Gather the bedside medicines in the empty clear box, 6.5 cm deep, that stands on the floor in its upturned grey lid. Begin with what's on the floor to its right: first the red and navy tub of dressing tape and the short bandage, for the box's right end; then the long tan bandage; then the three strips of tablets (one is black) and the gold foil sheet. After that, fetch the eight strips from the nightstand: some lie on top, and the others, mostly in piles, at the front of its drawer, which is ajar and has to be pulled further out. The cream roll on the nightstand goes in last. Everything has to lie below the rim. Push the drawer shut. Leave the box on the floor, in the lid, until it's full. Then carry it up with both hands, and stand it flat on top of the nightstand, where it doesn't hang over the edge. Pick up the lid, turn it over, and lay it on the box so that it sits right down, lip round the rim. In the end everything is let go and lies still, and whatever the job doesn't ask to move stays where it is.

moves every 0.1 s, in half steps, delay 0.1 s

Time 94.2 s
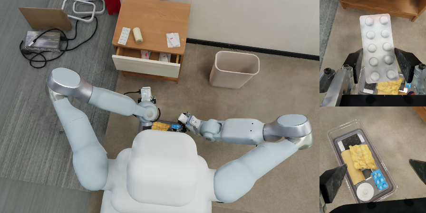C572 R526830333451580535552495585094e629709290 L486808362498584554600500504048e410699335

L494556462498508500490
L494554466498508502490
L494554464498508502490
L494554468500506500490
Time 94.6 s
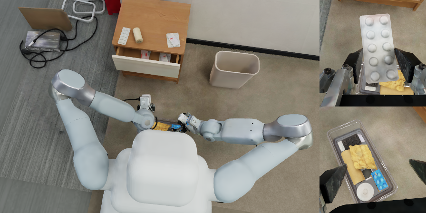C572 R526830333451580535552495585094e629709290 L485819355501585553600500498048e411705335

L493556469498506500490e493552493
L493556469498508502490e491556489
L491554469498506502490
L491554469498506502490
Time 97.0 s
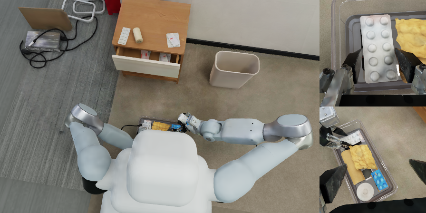C572 R526830333451580535552495585094e629709290 L482877333511585552598500480056e410752317

L496500504
L495456491
L496414478
L502390482500500498509e449458496
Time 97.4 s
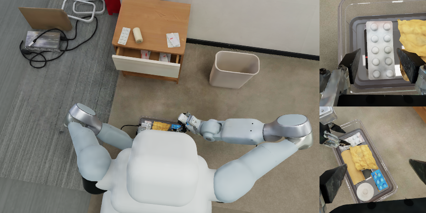C572 R526830333451580535552495585094e629709290 L480870332509585552598501481055e407749317

L507386489500500498509e449458492
L508428499500500498507
L512470501
L500496502
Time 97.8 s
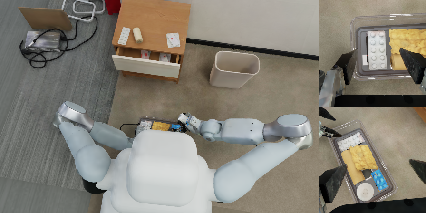C572 R526830333451580535552495585094e629709290 L481856330510585552598500480064e401744317

L498498504
L498498504
hold
hold
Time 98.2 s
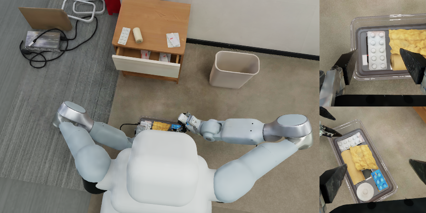C572 R526830333451580535552495585094e629709290 L481855330510585552598500480064e400743317

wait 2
L496478515
L491458527
L489430549504500498500
L488416558506500497500
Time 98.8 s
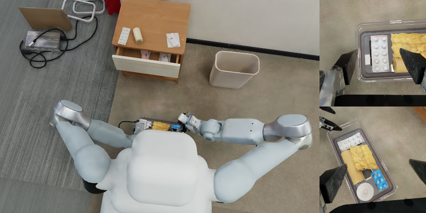C572 R526830333451580535552495585094e629709290 L479849335510585552598501480064e396737316

L485404566506500497500
L485400568e447440476
L484398570506500497500e446444468
L486398570506500497500
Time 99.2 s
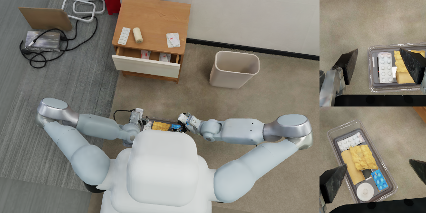C572 R526830333451580535552495585094e629709290 L475830348510584554598501480064e387725313

L485400568
L486396574506502497500
L484396574508502497500
L482396572508500499500e468466463
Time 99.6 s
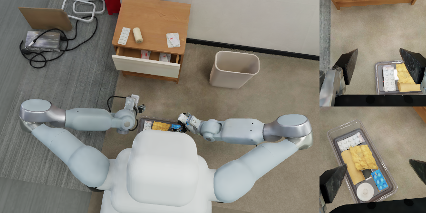C572 R526830333451580535552495585094e629709290 L471811360512583555598500479064e379714308

L482398570506500499500e472474465
L482398570506500497500
L480396575508500497500
L478398577508498499500
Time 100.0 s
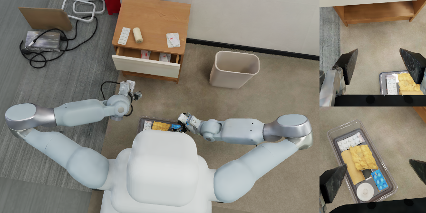C572 R526830333451580535552495585094e629709290 L467792372513581557597500478064e375708302

L478400577506498499500
L477400579506500499500
L478422571506498499500
L480446559506498499500
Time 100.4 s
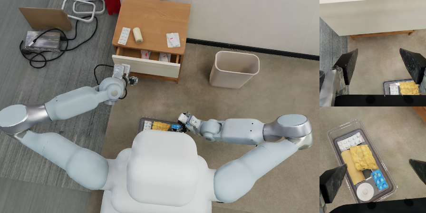C572 R526830333451580535552495585094e629709290 L463774386513580559597500478064e374703300

L486466552
L486470554
L486474558504498498500
L486478558
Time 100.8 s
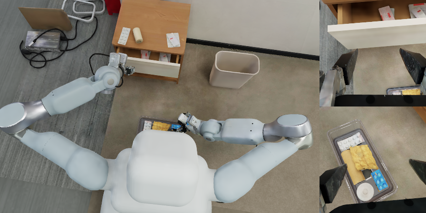C572 R526830333451580535552495585094e629709290 L461769395514579560597500477064e374701302

L484486558504500500500
L485488562
L485492560
L485492562
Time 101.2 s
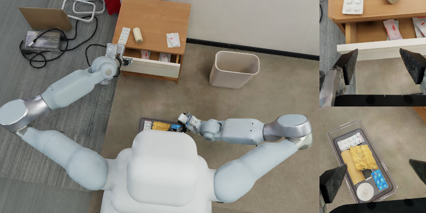C572 R526830333451580535552495585094e629709290 L459767406515578561597500477064e376701304

L485494562504500500500
L485494560
L484498558e517478522
L484498558e519474524
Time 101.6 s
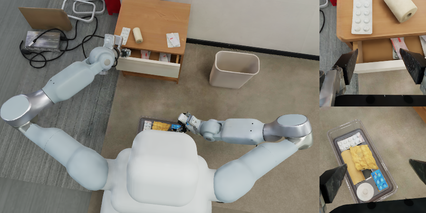C572 R526830333451580535552495585094e629709290 L457766417516577562597499476064e379700308

L479494563504498502500
L481496561
L488500536
L491508531
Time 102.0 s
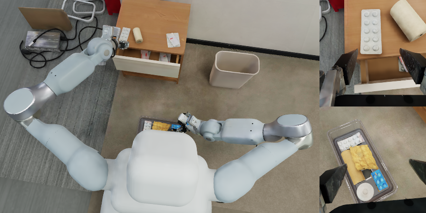C572 R526830333451580535552495585094e629709290 L454764427515576564597500476064e382697312

L496512533e518476518
L494514535500500500500e520472520
L490504523
L492506517
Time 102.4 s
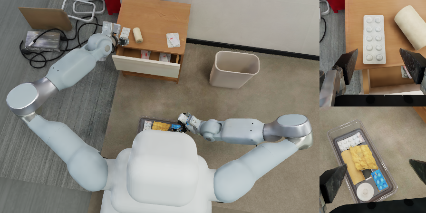C572 R526830333451580535552495585094e629709290 L453766432516576563597500476064e385694315

L502512514
L502516514e515482512
L501520512e515478512
L498512514
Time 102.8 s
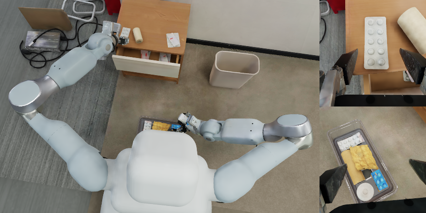C572 R526830333451580535552495585094e629709290 L454769435516576563597500476064e386692317

L500510514
L499510512
L501510506e509488507
L498508504e507488505
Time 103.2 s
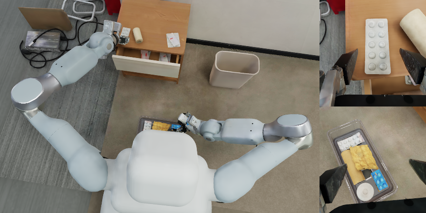C572 R526830333451580535552495585094e629709290 L454770436516576563597500476064e388691318

L498500504
L498498504
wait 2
L502512514
L505528526
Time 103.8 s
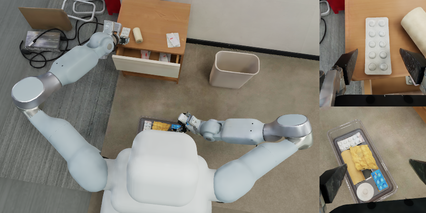C572 R526830333451580535552495585094e629709290 L454770438516575564597500476064e389690319

L504532520
L499522508
L498510504
L500510504
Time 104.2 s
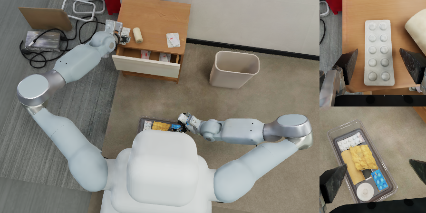C572 R526830333451580535552495585094e629709290 L455774441515575564597500476064e392691322

L502512504
L500512504
L500512502500500500489
L500512502500500500489
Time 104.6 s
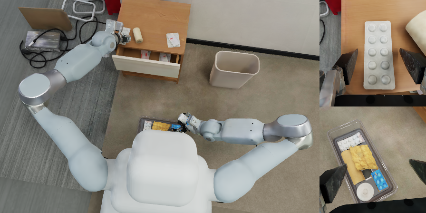C572 R526830333451580535552495585094e629709290 L455775442515575564597500476061e393691323

L502512502500500500480
L500508500500500500486e509484505
L500506498498502500478e508478503
L494506497498502502484
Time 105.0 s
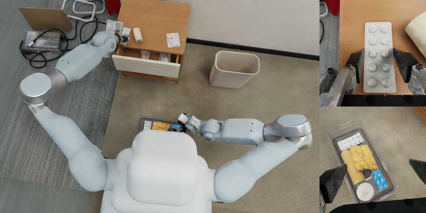C572 R526830333451580535552495585094e629709290 L456775442516575564597500476043e393690323

L493480491498500502485
L494456483498498502486
L499434470500500498486
L501430458
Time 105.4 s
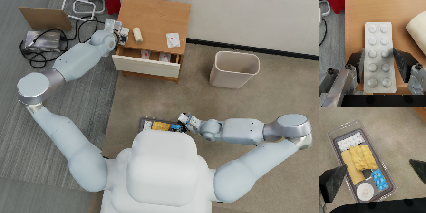C572 R526830333451580535552495585094e629709290 L454771440515576563597501476043e392687321

L498458468
L507486489e497480490
L506504499e504486500
L502504504
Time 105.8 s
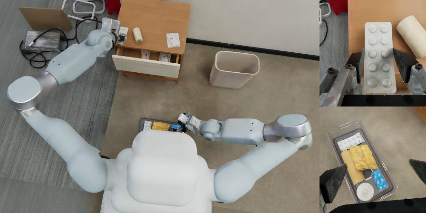C572 R526830333451580535552495585094e629709290 L454764435516576564597500476043e388684317

L500500500
L500500500
hold
hold
hold
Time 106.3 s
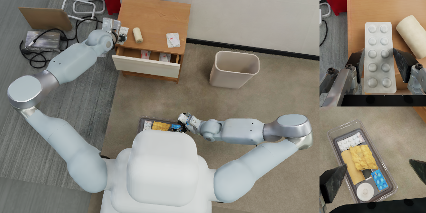C572 R526830333451580535552495585094e629709290 L454765435516576563597500476043e389684317

hold
hold
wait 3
L503500488
L505502473
